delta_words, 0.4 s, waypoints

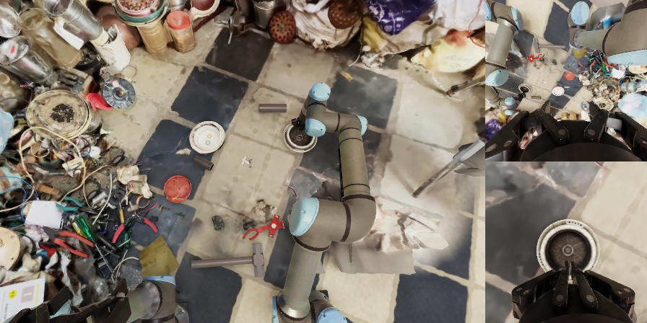R 301 1073 527, 0 100 0, -99 0 -10, 7. L -239 427 -81, -6 88 47, -99 -1 -10, 87. Camera 1151, 0 95 31, 100 0 0

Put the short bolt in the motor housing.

R right 2 down 46 ccw 1 close 7
